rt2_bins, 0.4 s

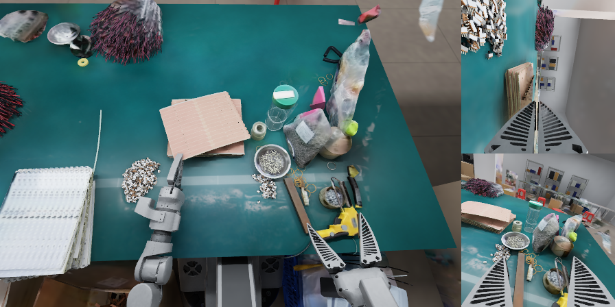R 353 -252 177, 91 2 -41, 14 -95 28, 119. L 583 183 72, 99 -14 -5, 6 7 100, 3. Camera 332 32 728, 37 -3 -93, -3 -100 2

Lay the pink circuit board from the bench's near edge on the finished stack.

0 128 128 128 128 128 128 2 129 128 127 127 128 128 255
